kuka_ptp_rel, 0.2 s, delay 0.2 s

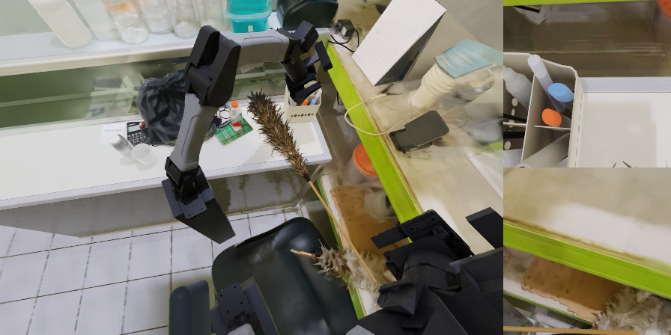R joints -1 72 72 -41 -1 -1, 339 -214 383, 76 0 -65, 0 -100 0, 74. L joints 16 126 106 -38 14 31, 510 339 225, 57 -9 -82, -30 -95 -10, 73. Camera 87 -91 778, 21 39 -90, 88 -47 0

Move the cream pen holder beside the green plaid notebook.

L: PTP_REL {A1 -0.01, A2 4.89, A3 4.64, A4 3.77, A5 1.45, A6 -1.42}
L: GRIP(73.1)
